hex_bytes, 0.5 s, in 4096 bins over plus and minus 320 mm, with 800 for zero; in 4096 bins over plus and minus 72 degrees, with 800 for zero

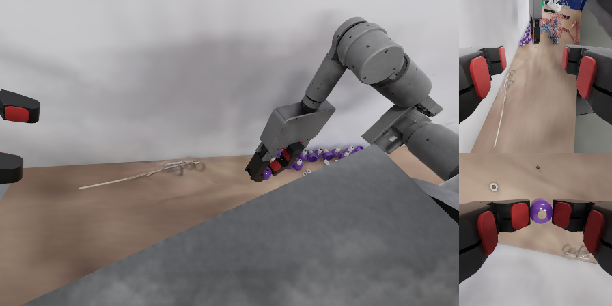R 118 651 343, -23 97 -11, -86 -25 -45, 7. L -346 282 219, 77 60 21, 26 -1 -97, 106. Base. Head -25 55. Camera 778, -1 84 55, 100 1 0

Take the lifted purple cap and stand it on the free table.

6BFBC392475C7BA952FFF800800800800800800000800801804800800
